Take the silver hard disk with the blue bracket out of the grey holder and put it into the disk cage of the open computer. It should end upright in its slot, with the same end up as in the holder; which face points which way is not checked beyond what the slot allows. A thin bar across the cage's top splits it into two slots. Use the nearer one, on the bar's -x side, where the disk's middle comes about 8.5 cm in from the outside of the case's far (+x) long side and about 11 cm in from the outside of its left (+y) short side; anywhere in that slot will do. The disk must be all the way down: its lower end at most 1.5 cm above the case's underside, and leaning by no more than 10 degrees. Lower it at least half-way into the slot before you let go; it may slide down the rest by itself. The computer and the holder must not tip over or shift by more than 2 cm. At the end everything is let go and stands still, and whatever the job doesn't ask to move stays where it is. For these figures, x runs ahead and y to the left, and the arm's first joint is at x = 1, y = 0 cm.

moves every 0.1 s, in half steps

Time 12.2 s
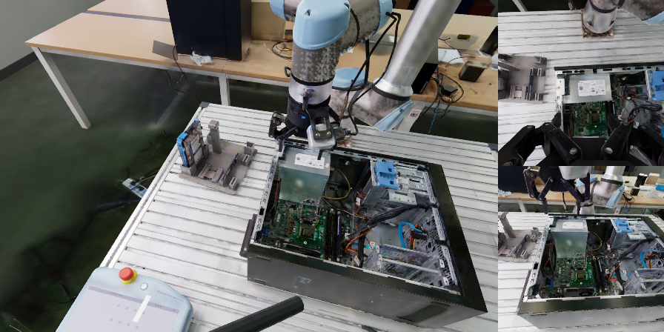C549 R530613358506599508594497467087

R492500505500494500468
R483500509500486500468
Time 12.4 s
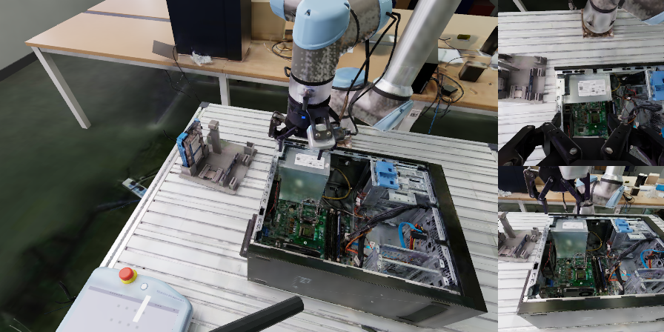C549 R530613358506599508595497468087

R462500521498468498468
R445500531498450498490
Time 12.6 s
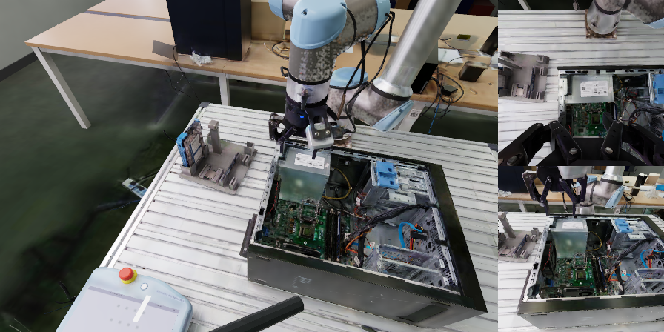C549 R528613359506599508596496473064

R418500547498426498484
R395500559496408498500
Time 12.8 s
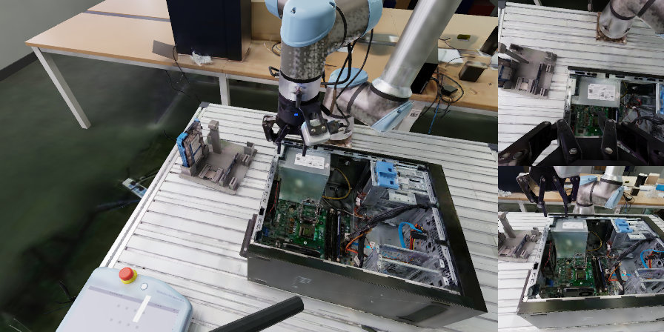C549 R524613362506599509599496486055

R376498570496388496500
R363498576496372496500
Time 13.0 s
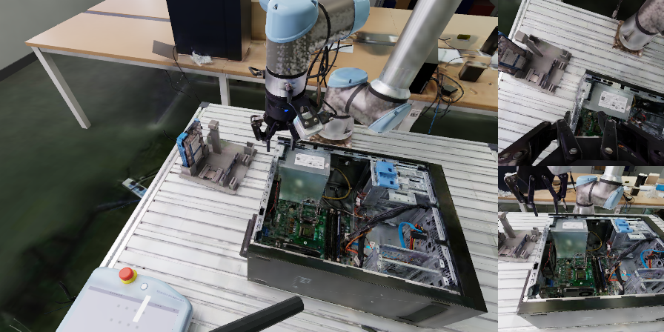C549 R517613366504600509600495508056

R356498582496356496500
R352498584495344494500
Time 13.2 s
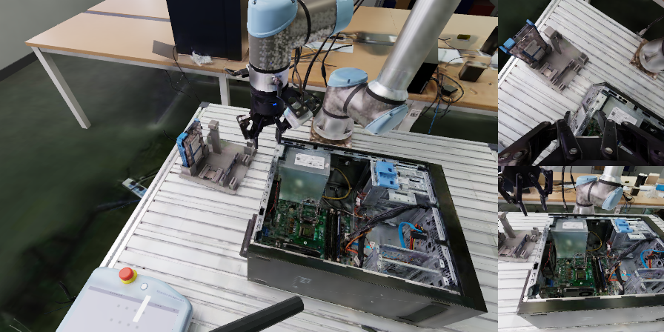C549 R509613370503600509593494535056

R350498585495332494500
R344498589495322494500
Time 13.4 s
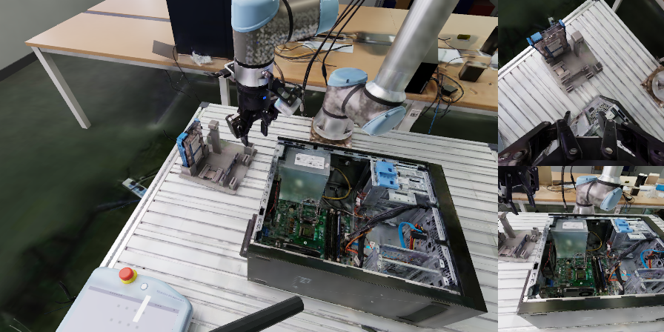C549 R501613374502600508579493560056

R339498593495310494500
R331498596495300494500
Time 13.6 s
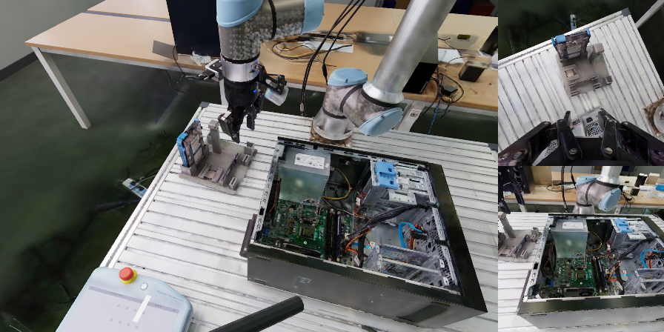C549 R494613378501600508558493581056

R325500599493292493500
R316502605493284493500
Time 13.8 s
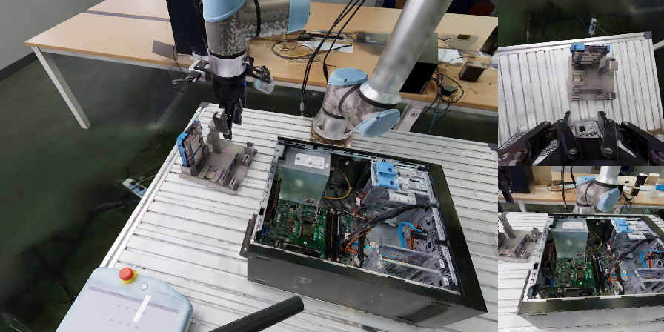C549 R487613382500600507532494594056

R312506608493282493500
R308510612493280493500
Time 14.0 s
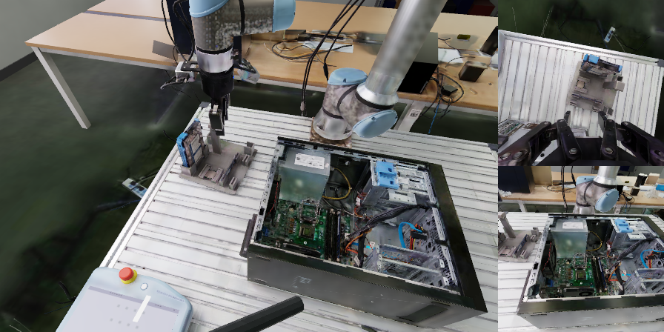C549 R480613386499600505503495600056

R312516608493284493500
R316522607493290493500
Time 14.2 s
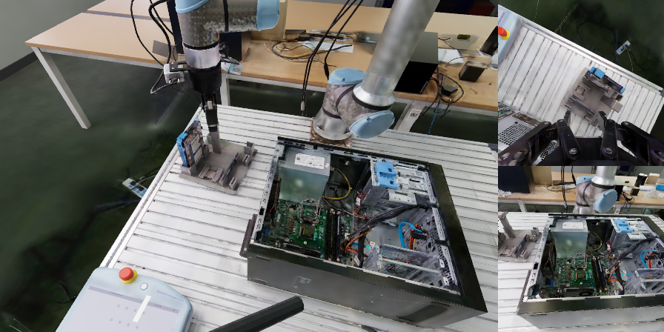C549 R473614390499600504474496596056

R335532598495304494500
R352538588494320495500
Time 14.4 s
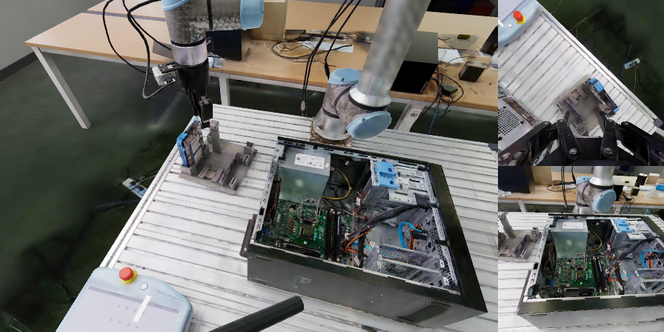C549 R465615394499600503446497584056

R379542572494348495500
R409542556496376498500
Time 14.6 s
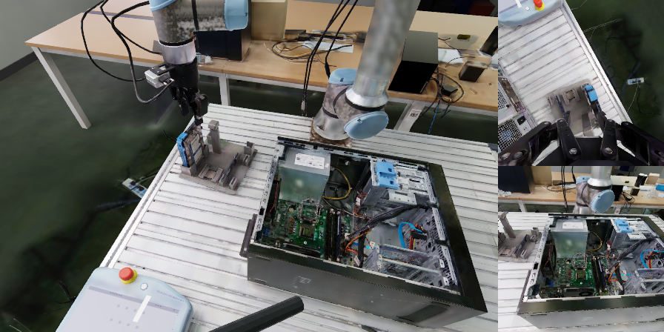C549 R458617398500600501423499564056

R436534541496410498500
R462522525498444500500
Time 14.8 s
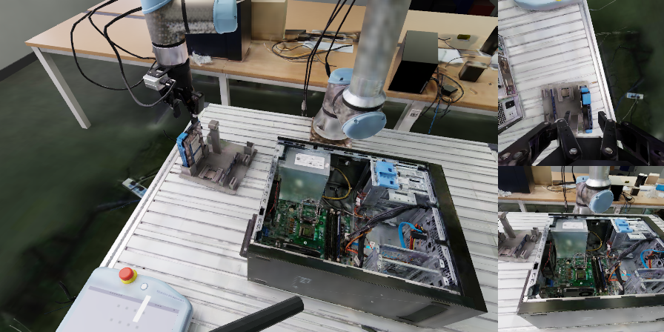C549 R454619401500600501413500549056

R479512512498470500500
R490504505500486500500
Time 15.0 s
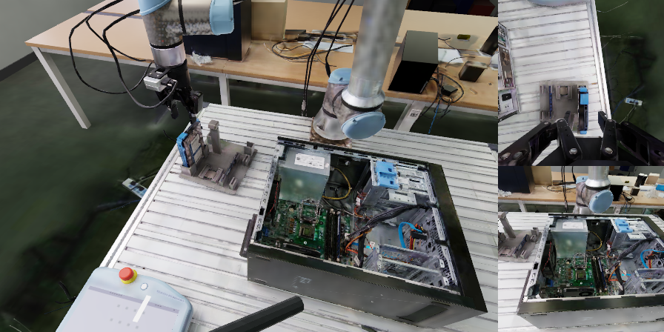C549 R452620402500600500408500539056

R494502503500494500500
R496500502
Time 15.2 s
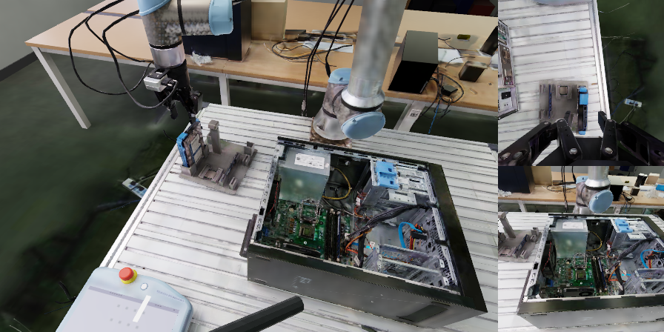C549 R452620402500600500407500537056

hold
hold
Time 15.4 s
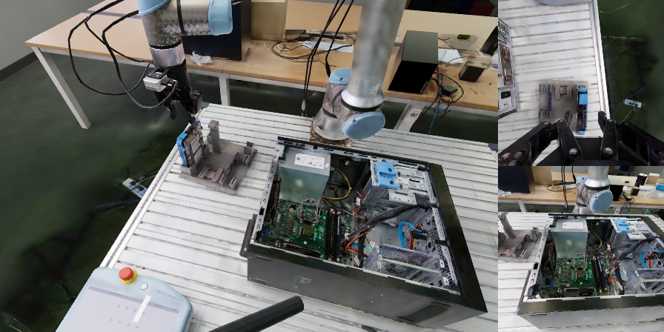C549 R452621402500600500407500537056

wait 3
R502512498
R504526498500504500500
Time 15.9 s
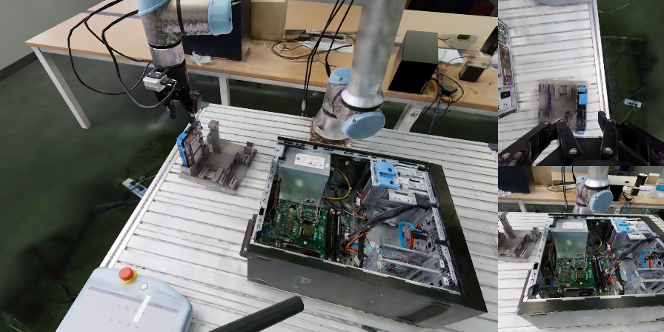C549 R452621403500600500407500537056

R506552499
R508574499
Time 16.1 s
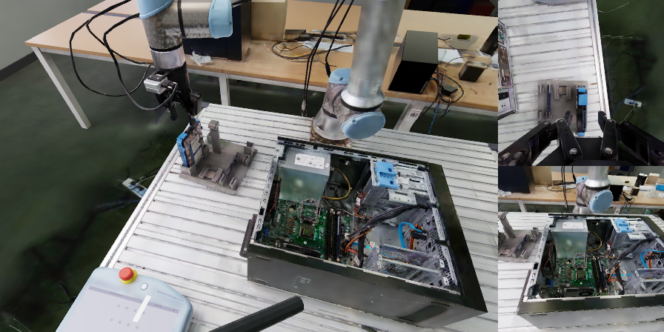C549 R452623403500600500407500538056

R508580499
R506580499
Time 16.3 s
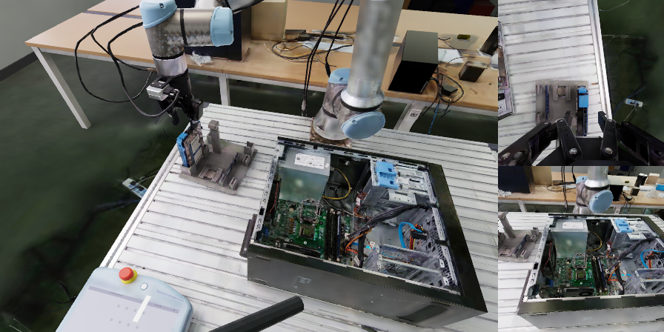C549 R452628403500600500408500538056

R506566499
R504552498
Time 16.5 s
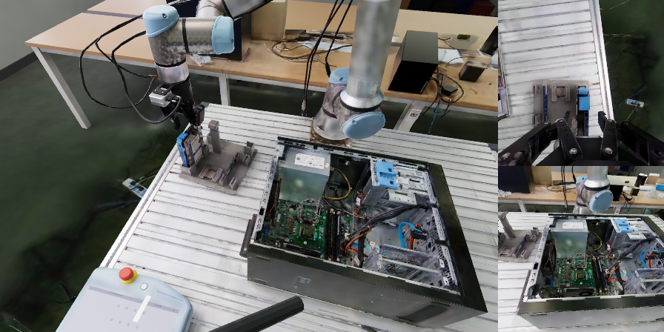C549 R452632403500600500408500539056

R504536498500500500460
R504522498500500500460
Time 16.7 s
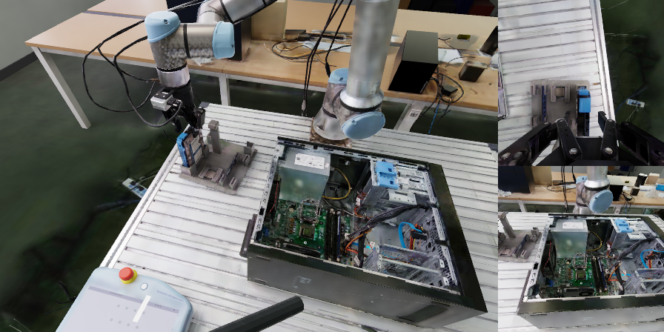C549 R452634403500600500408500539056

R504514498500500500460
R502508498
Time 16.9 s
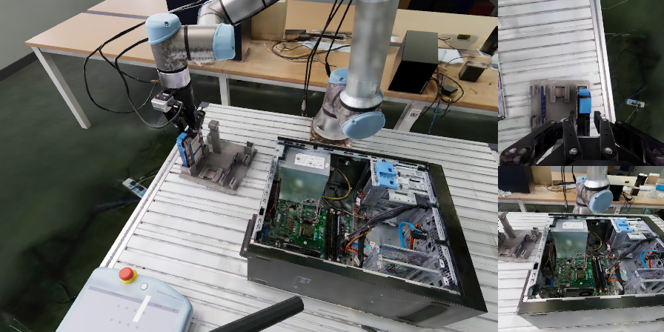C549 R452635403500600500408500539034

R502504498500500500460
R502504498500500500473
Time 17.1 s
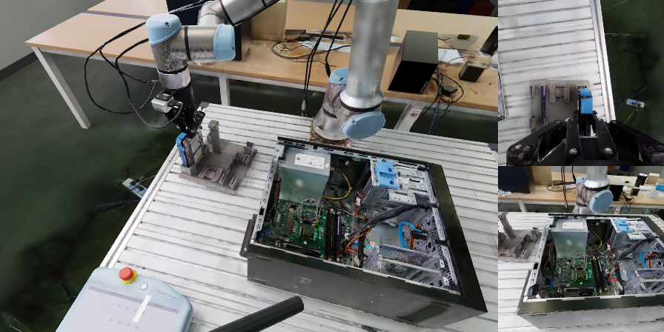C549 R452635403500600500408499539027

R502504498500500500473
R502502498498500498473
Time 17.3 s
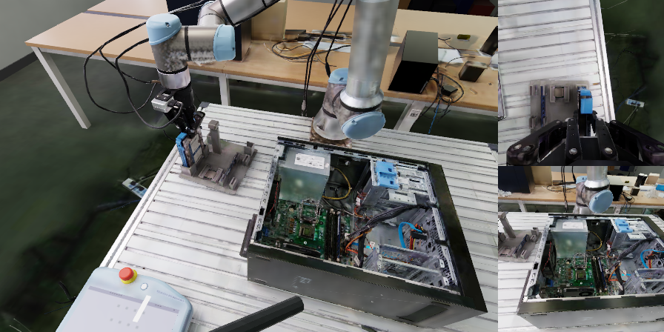C549 R452635403499600500408499539027

R504502498
R504502498
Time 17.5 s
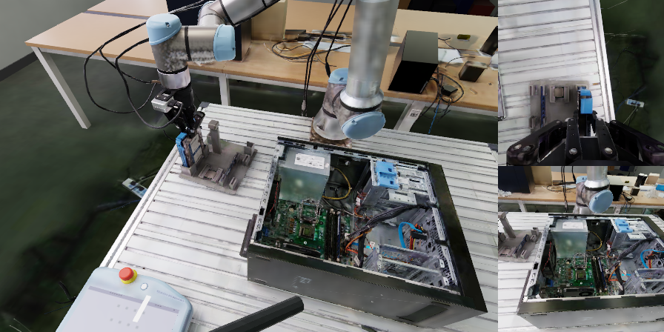C549 R452635402499600500408499539027

R504502498
R504502498
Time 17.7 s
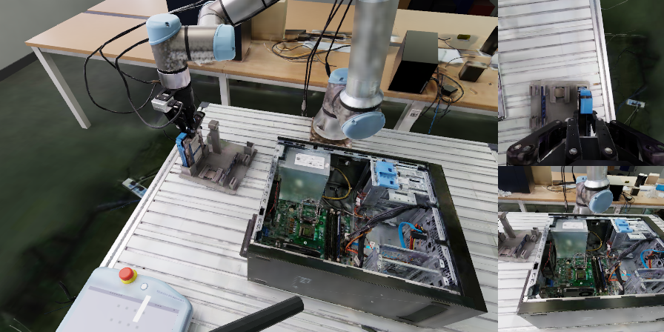C549 R452635402500600500408500539027

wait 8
R502490500
R502478500
R502448500
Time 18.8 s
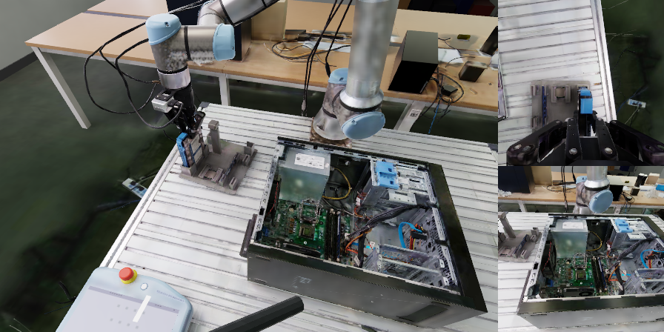C549 R453635402501600500408501539027

R500418500
R498376500
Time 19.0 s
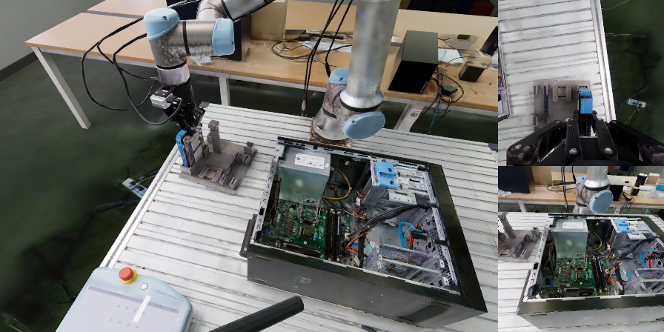C549 R453631402501600500408501539027

R498344500
R500310500
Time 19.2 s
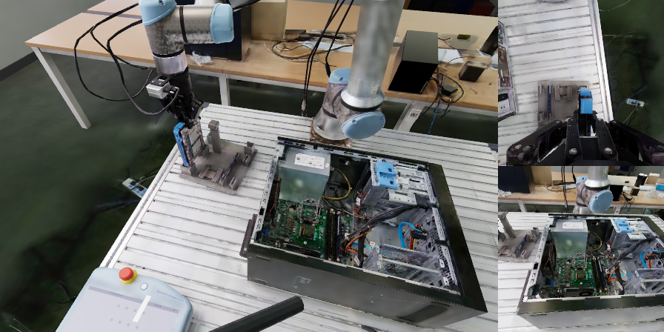C549 R453623402501600500408501539027

R502282498
R526272480500504502490
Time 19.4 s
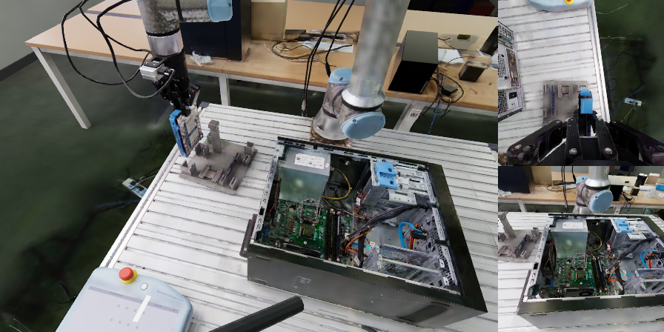C549 R453611402501600500408501539027

R547270464500506502490
R590300430502516500490
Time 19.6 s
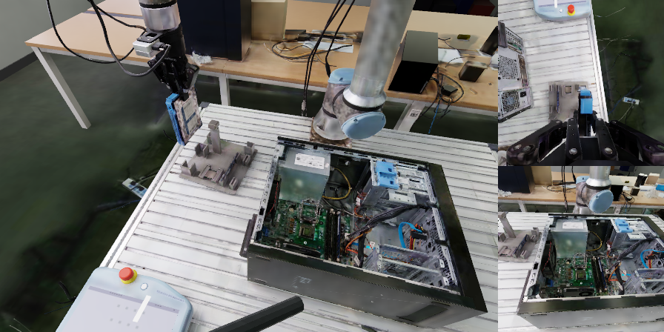C549 R455597400501600500408501540027

R623330402502524500490
R653376379502536498490
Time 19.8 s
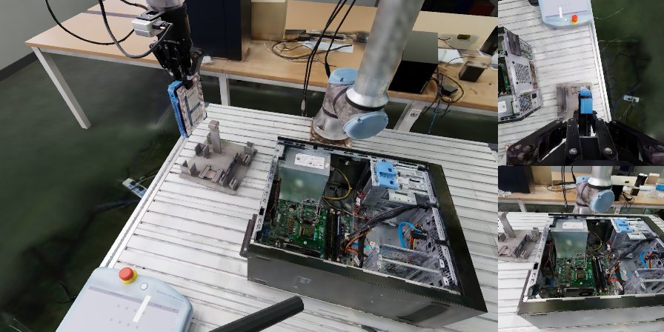C549 R459588397501600500410501543027

R672412364502546498490
R685444355502556498490
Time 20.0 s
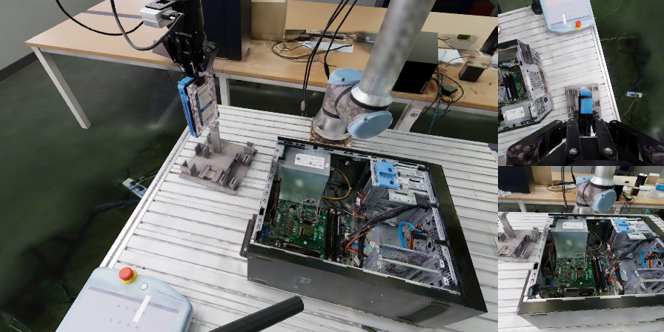C549 R468582389501600500413501550027

R692464350502564498490
R696480348502572496490
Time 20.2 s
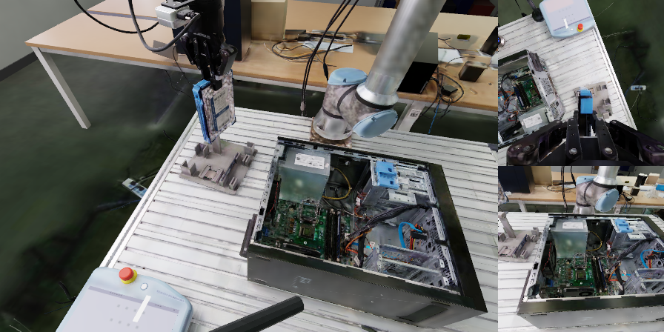C549 R482578377502600501422501563027

R698486346502576496490
R698490346502582496490
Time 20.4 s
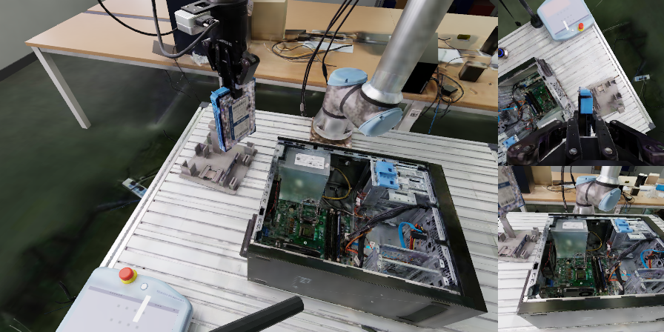C549 R494578368503600501433501574027

R700490345502584496490
R700492347503586494490
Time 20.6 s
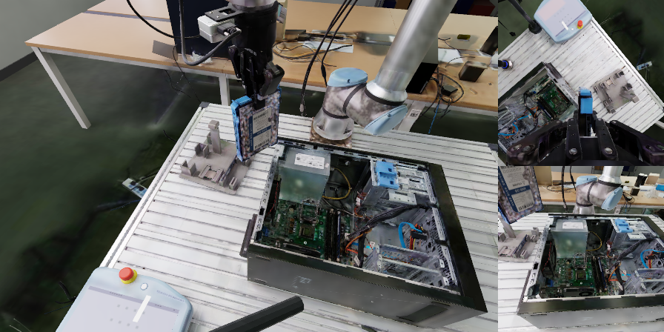C549 R506577358504600501447501585027

R700492347503586494490
R700490347503584494490
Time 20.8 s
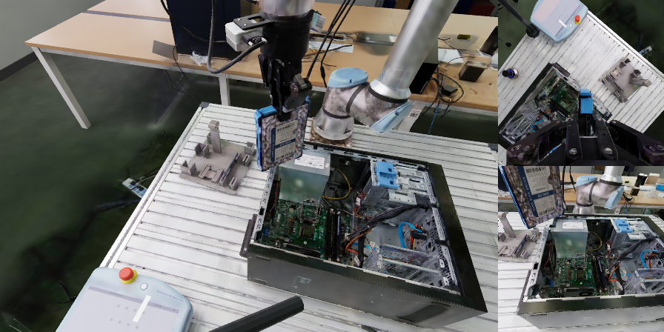C549 R518577349505600501463501593027

R698490344502584496490
R698490344502580496490
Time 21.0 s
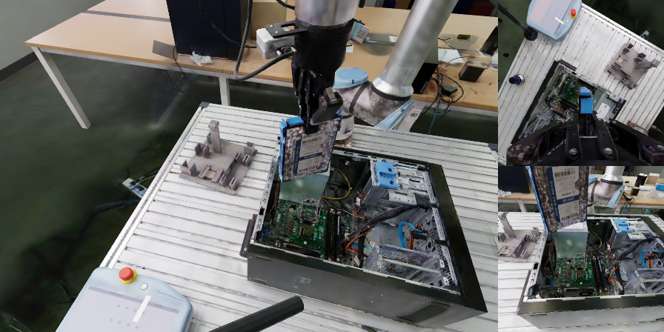C549 R529577339506600500480501598027

R698492344502576496490
R698492344502568496490
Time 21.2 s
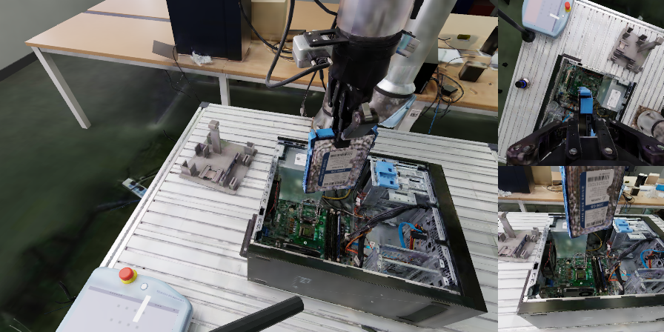C549 R541576330507600500497500600027

R698492344502562496490
R690500350502550496490
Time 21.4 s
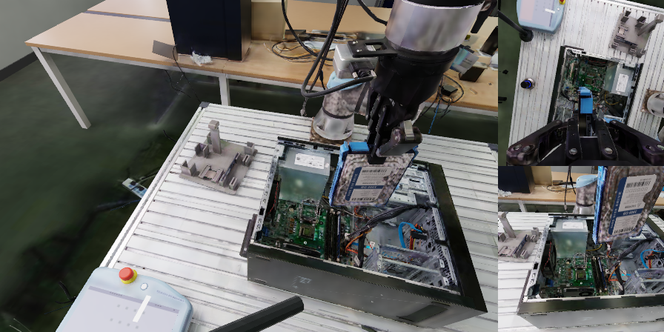C549 R553576320508600500510500600027

R683506355500542498490
R657536381500530498490
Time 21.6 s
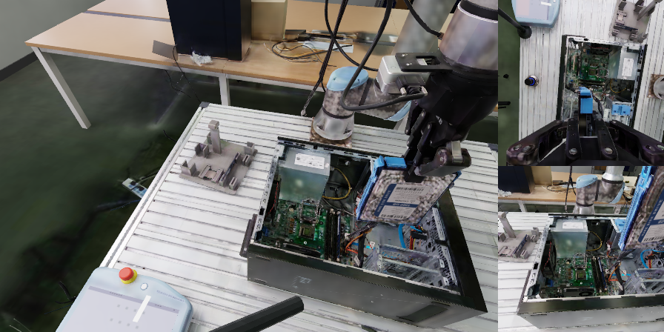C549 R564577312508600499519499598027

R631562405500520498490
R592580440500512500490
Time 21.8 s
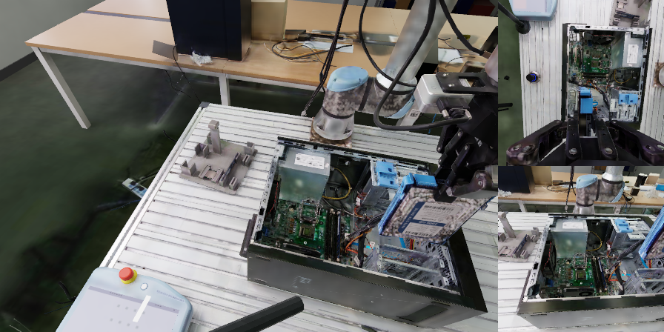C549 R570579306508600499523499597027

R557590465500506500490
R533582485
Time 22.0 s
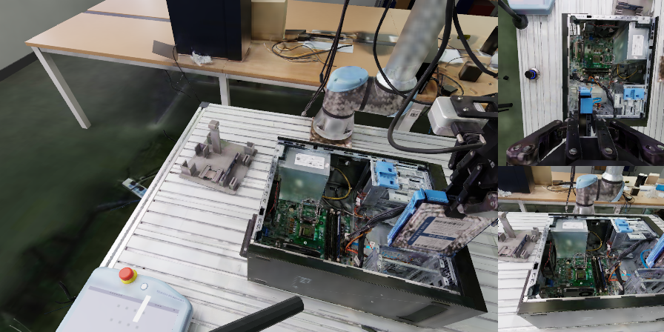C549 R576586303508600499526499597027

R516568495
R508546501
